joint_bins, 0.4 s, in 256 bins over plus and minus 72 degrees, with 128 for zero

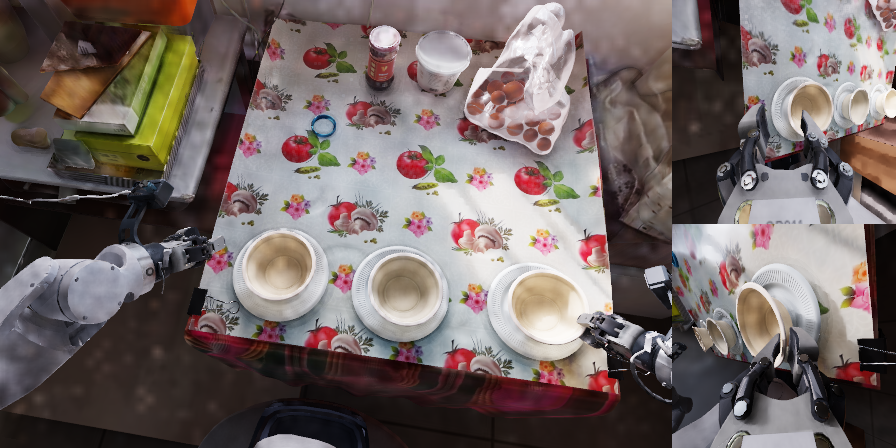R joints -115 -23 117 -103 11 21 67, 395 -407 67, 45 41 -79, -27 -78 -56, 9. L joints 99 -28 -87 -129 -1 33 -42, 408 247 125, 61 -36 -71, 1 -89 46, 45. Camera 181 -11 845, 38 7 -92, 17 -99 0

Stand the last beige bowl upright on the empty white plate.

128 128 130 130 129 127 131 60 128 128 128 128 128 128 128 92
